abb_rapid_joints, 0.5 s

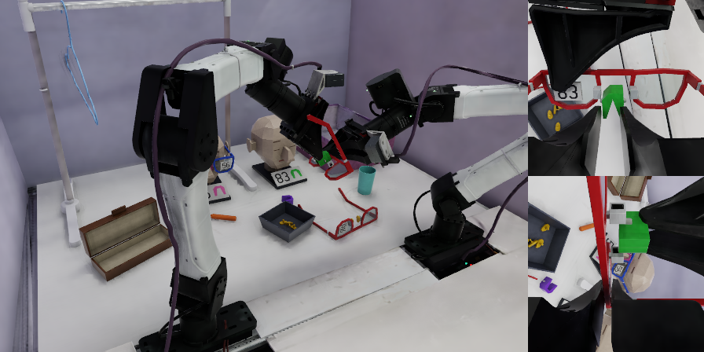R joints 46 47 37 -23 -29 -97, 167 -57 227, 16 87 -46, 25 42 87, 4. L joints -50 86 86 -58 43 33, 136 -13 262, -29 -73 -62, -96 20 21, 19. Camera -466 417 610, 78 -39 -49, -45 -89 1
T_ROB_R: MoveAbsJ [46.5,46.7,37.4,-22.9,-29.1,-97.1], vmax, fine, tool0;
T_ROB_R: g_MoveTo 4.2;
T_ROB_L: MoveAbsJ [-50.2,86.3,86.2,-58.4,42.7,33.2], vmax, fine, tool0;
T_ROB_L: g_MoveTo 19.0;

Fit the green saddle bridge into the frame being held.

T_ROB_R: MoveAbsJ [46.5,46.7,37.4,-22.7,-29.1,-97.1], vmax, fine, tool0;
T_ROB_R: g_MoveTo 0.0;
T_ROB_L: MoveAbsJ [-51.0,85.3,86.0,-57.4,42.1,32.5], vmax, fine, tool0;
T_ROB_L: g_MoveTo 0.0;
